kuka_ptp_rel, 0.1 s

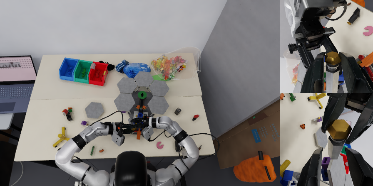R joints -63 -64 43 -2 21 -30 44, 279 -3 215, 10 94 -33, 42 26 87, 31. L joints -95 81 -79 -20 -40 -23 -34, 243 -1 235, 12 -93 -36, -55 24 -80, 20. Camera -16 -21 1102, 47 -2 -88, -1 -100 1

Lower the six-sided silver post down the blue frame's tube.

R: PTP_REL {A1 0.42, A2 -0.95, A3 -0.39, A4 0.45, A5 0.88, A6 -1.05, A7 0.66}
R: GRIP(30.6)
L: GRIP(0.0)
